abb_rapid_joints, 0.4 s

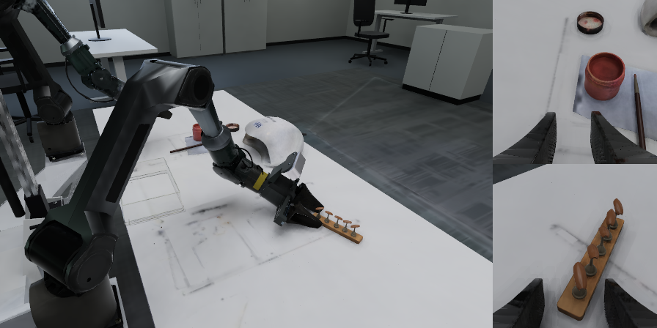R joints 32 135 -69 92 -61 -33, 455 -254 12, 61 -65 -45, -73 -68 0, 44. L joints -16 78 -11 -36 -29 14, 288 282 103, 79 9 -61, 11 -99 0, 25. Camera 58 -661 458, 42 76 -50, 88 -48 0
T_ROB_R: MoveAbsJ [31.6,135.4,-69.4,92.4,-61.2,-33.0], vmax, fine, tool0;
T_ROB_R: g_MoveTo 44.5;
T_ROB_L: MoveAbsJ [-16.2,78.3,-11.1,-35.6,-28.9,14.4], vmax, fine, tool0;
T_ROB_L: g_MoveTo 24.6;

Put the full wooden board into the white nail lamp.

T_ROB_R: MoveAbsJ [31.6,134.9,-67.8,92.0,-61.3,-31.6], vmax, fine, tool0;
T_ROB_R: g_MoveTo 45.6;
T_ROB_L: g_MoveTo 25.9;
